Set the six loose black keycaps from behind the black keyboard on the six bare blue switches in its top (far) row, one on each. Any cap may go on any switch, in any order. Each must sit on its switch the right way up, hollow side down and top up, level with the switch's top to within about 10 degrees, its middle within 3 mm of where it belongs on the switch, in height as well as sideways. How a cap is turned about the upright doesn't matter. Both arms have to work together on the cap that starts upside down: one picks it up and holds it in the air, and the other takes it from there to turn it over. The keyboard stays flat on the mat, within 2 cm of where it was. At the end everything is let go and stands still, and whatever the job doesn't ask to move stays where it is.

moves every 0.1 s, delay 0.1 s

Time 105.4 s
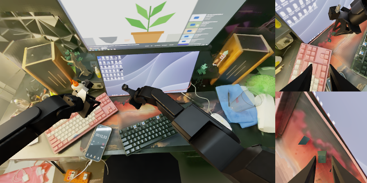C559 R488663330459588523548500588028e562598268 L451625312541577549577500436031e379570233

R497499500
R499495499
R501492498
R503479498501500503500
R506468498503500504500
R502462497504499506500
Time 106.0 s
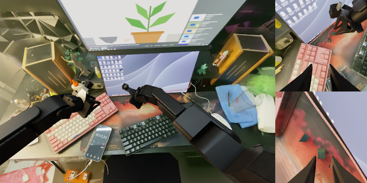C559 R489660330460589523548499588028e563599267 L451625312541577549577500436031e379570233

R498462496503499508500
R494478502503499506500
R494495504503500504500
R495505503
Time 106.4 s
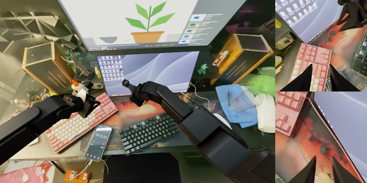C559 R489651329455586524547500588028e567600264 L451625312541577549577500436031e379570233

R494505503
R493501502
R489500501
R486498502501499503500
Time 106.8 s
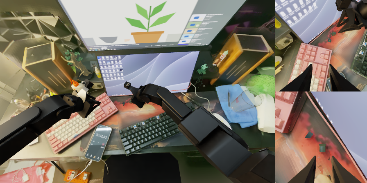C559 R490656328456587523548501588028e567600264 L451625312541577549577500436031e379570233

R486498503501499503500
R487496505502499503500
R490493506502499503500
R490490506502499503500
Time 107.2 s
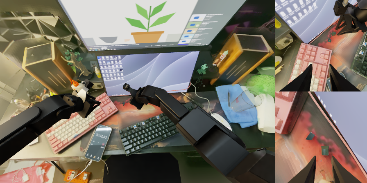C559 R489659328456587522548502588028e565600265 L451625312541577549577500436031e379570233

R490489506503499503500
R490489505503499503500
R490489504502499503500
R490489504502499503500
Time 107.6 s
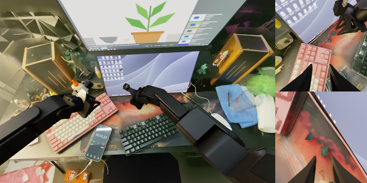C559 R489659328456587522548502588028e565599265 L451625312541577549577500436031e379570233

R492490505502499502500
R494493504
R497496502
R498498500
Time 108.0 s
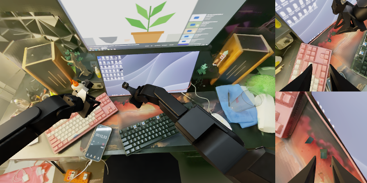C559 R488657329455586523547501588028e564599266 L451625312541577549577500436031e379570233

R498498499
hold
hold
hold
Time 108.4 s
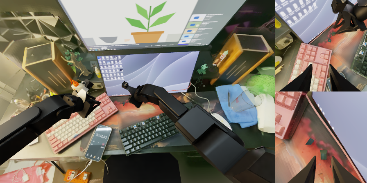C559 R487656330454586524547501588028e564599266 L451625312541577549577500436031e379570233

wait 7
R501504500
R501507500500499498500
R502510499499499497500
R503509500499499497500
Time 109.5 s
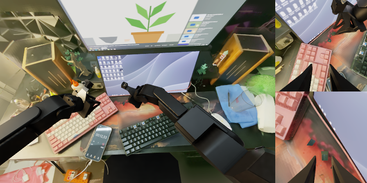C559 R486657329454586523546501589028e564599266 L451625312541577549577500436031e379570233

R503508504
R502507506
R500508506
R501507505
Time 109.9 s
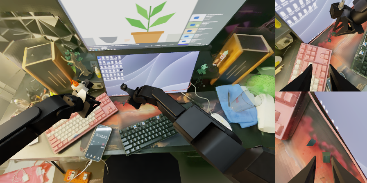C559 R486659329455586523545501589028e563599267 L451625312541577549577500436031e379570233

R501507505
R502507506
R501506506
R503504504
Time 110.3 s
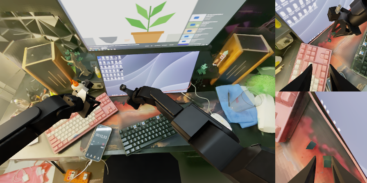C559 R484662329455586522545501589028e561598268 L451625312541577549577500436031e379570233

R504503504
R504502504
R504502504
R504501504
R504501504
R503501503
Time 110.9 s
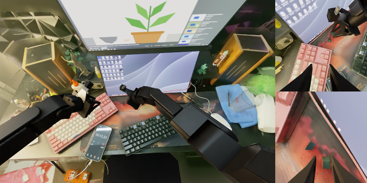C559 R484662329455586522545501589028e561598268 L451625312541577549577500436031e379570233

R502501502
R502501501
hold
hold
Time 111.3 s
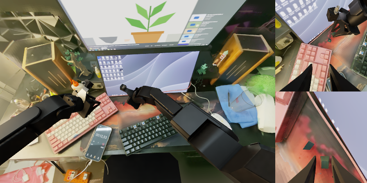C559 R485662330455587522545500589028e561598269 L451625312541577549577500436031e379570233

R501500501500500500483
R501501500500500500483
R501501500500500500491
hold
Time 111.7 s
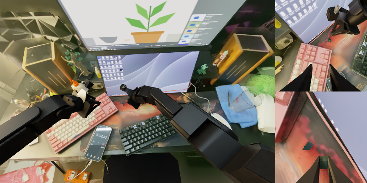C559 R485662330455587522545500589014e561598269 L451625312541577549577500436031e379570233

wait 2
R501495500
R502489499
R503481493500497501500
R504475486501493502500
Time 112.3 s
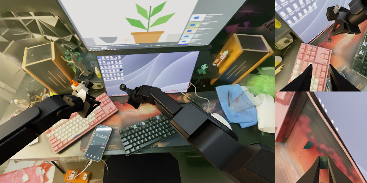C559 R485660330456587521544500590014e562598269 L451625312541577549577500436031e379570233

R510480478502487501500
R511489466501483501500
R511495459500482500500
R510495457500481500500
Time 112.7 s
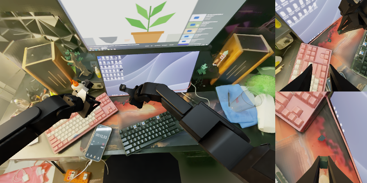C559 R487651323452586515525498597014e569597268 L451625312541577549577500436031e379570233

R508492459501481501500
R509492460501481501500
R509492459501480501500
R509492459501480500500
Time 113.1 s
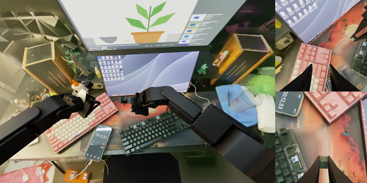C559 R490648308450586502497496600014e577596267 L451625312541577549577500436031e379570233

R508491461501481500500
R506491466501483501500
R505493476500489501500
R504499481500491501500
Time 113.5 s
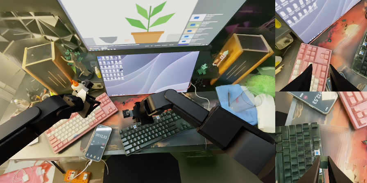C559 R492645295451586490472495596014e582594267 L451625312541577549577500436031e379570233

R503504482500491501500
R503509490501494499500
R502510498
R501509502
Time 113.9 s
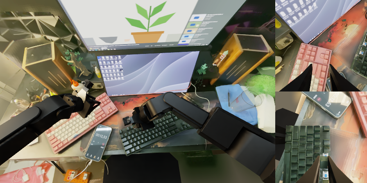C559 R492647289451586485462494592014e583594267 L451625312541577549577500436031e379570233

R500509502
R500508502
R497507501
R495506501
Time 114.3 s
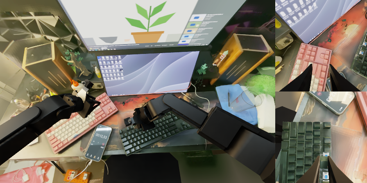C559 R493650290452586485462495592014e582594268 L451625312541577549577500436031e379570233

R494504500
R495502500
R496500500
R496499500
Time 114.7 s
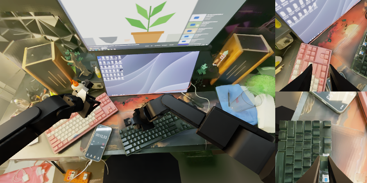C559 R493652290452586485462495592014e581594268 L451625312541577549577500436031e379570233

R496498500
R496498500
R496498500
R496498499
R498499499
hold
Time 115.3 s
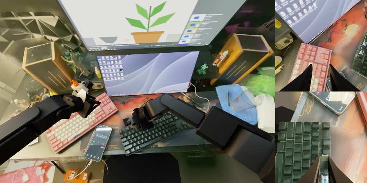C559 R492652290451586485462495592014e581594268 L451625312541577549577500436031e379570233

hold
R499502501
R499504503500500498500
R500507504
R500508503
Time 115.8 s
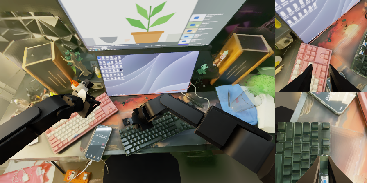C559 R491653291452586485461495592014e580594269 L451625312541577549577500436031e379570233

R502508501
R502508500
R501508501
R501506501
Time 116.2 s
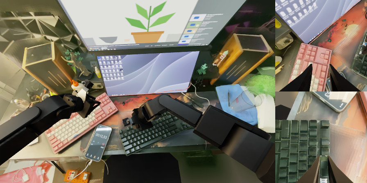C559 R491655291453587485461495592014e579594269 L451625312541577549577500436031e379570233

R501503501
hold
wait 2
R501502501
R501502501
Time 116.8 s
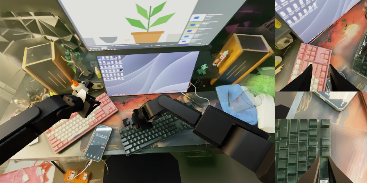C559 R491656291453587485461495592014e579594270 L451625312541577549577500436031e379570233

hold
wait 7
R500500500500500500505
R500500500500500500505
hold
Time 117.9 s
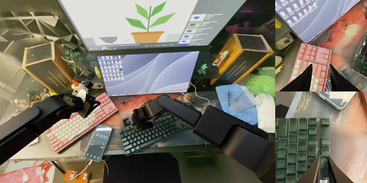C559 R492656291453587485462496592016e579594270 L451625312541577549577500436031e379570233

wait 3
R500499500
R500498500
R500496500
R500494501
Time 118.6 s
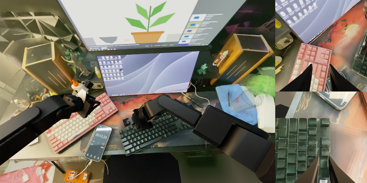C559 R492657291453587485462496592018e579594270 L451625312541577549577500436031e379570233

R500492501
R500490501
R500486502 L509504502502499499500
R501484503 L517508504503498498500
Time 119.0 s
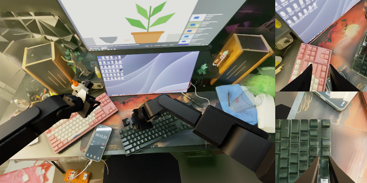C559 R491655291454587484461496592018e579594270 L451625313541576550577501436031e380571233

R507483505501504502500 L530514505503498496500
R513483506501507502500 L538520504503498495500
R520486504501508502500 L539521504503498495500
R525490503500510502511 L537521504503498496500
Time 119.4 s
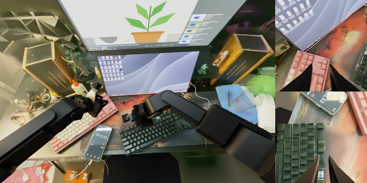C560 R491650291451587488466494594018e581596266 L459632312542571557579502439031e386582231

R527494499498512502511 L537521504502498496500
R530496499499513502507 L538521504502497495500
R522497498499508501500 L525515502501498497500
R521496497499508501500 L525516502501499497500
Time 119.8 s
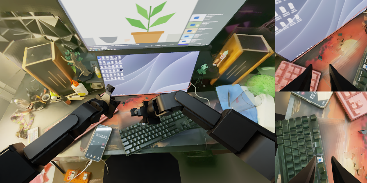C560 R499647294448585496481493598028e589596260 L472639315543566562581501442031e397592233

R522494501499511502500 L529517505504498498500
R530495500499513502500 L538522505503497496500
R524499498499508500500 L532514500501499496500
R522497497499508501500 L525515502501499498500
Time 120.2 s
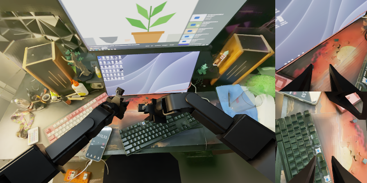C560 R506644296445584504495492600028e596595254 L483644317544561566583501445031e406598234

R523494501499511502500 L527516507503498498500
R531495499499513502500 L537521507503498497500
R523498498499508500500e513500478 L532513503502499497500e530514501
R523496497499508501500 L526515504501499498500e528512502
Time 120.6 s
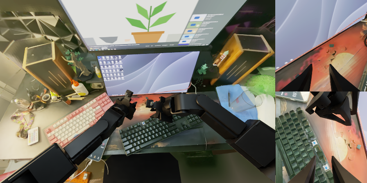C560 R513642299444582511509492599028e601594248 L493649319544556571585501447031e416603235

R525492502499513503500 L527518508502498498500
R529493500499513502500 L529520508501497497500
R535493501499514501500 L527517514
R537490503499517502500 L520519519501499500500
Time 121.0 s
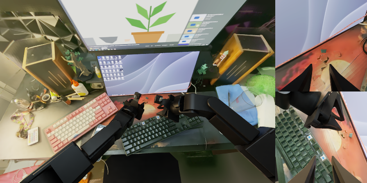C560 R521639301444580520525494597028e605594241 L502655322544552574586499449031e426607237

R528494500500511501500 L511514514
R528495499499511501500 L510512506
R533491503499516502500 L509509505
R529494499500511501500 L509507504
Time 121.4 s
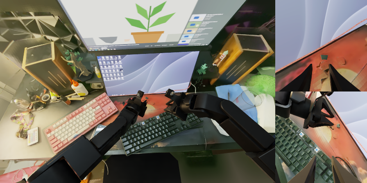C559 R531632308446578531544495590028e610590237 L505657330542551575587501450031e432604245

R529494498499511501500 L509500503
R529492501499514502500 L508499500
R528493500500510500500 L508499500
R524495498499508500500 L508499500
